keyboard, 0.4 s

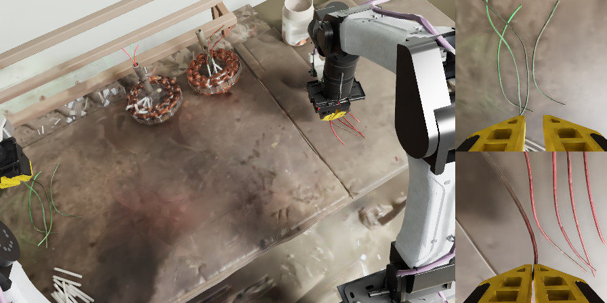R 158 666 431, 2 100 -5, 99 -1 15, 1. L -479 598 280, 1 100 -1, 92 0 40, 13. Camera 714, -9 88 47, 99 10 0

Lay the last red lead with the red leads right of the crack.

R> d4 f30 w1 x1
